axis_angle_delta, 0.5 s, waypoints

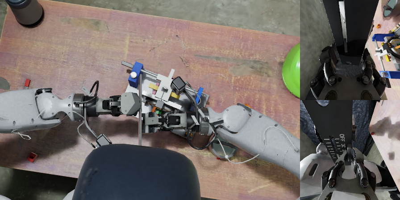R 280 11 252, -15 99 2, -1 2 -100, 11. L 317 37 284, 16 -99 2, 0 -2 -100, 78. Camera 181 -15 1303, 15 2 -99, 15 -99 0

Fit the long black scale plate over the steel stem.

right position: 0.0 0.0 0.0; rotation: 0.29 0.07 -0.96 0.1; gripper: 0.0
left position: -0.6 4.1 -0.2; rotation: 0.47 0.50 0.72 0.3; gripper: 7.7
